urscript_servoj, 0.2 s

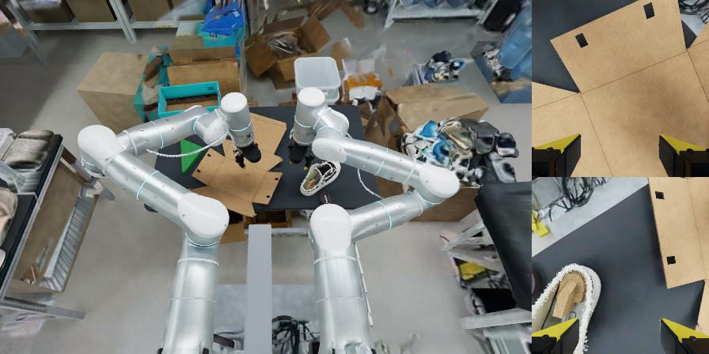R joints -3 72 9 137 -80 -3 9, 654 -153 150, -4 4 -100, 53 85 1, 68. L joints 111 64 2 114 77 23 -3, 678 92 134, 5 -6 -100, -70 71 -8, 67. Camera -117 -18 1266, 53 2 -85, 0 -100 -2
servoj([-0.0537, 1.2582, 0.1596, 2.3892, -1.4050, -0.0452, 0.1554]) # right
rq_move(52) # right
servoj([1.9409, 1.1221, 0.0277, 1.9860, 1.3389, 0.3973, -0.0484]) # left
rq_move(54) # left

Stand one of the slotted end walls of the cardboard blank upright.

servoj([-0.0537, 1.2387, 0.1602, 2.4096, -1.4122, -0.0398, 0.1716]) # right
rq_move(51) # right
servoj([1.9349, 1.1374, 0.0335, 1.9790, 1.3398, 0.3876, 0.0096]) # left
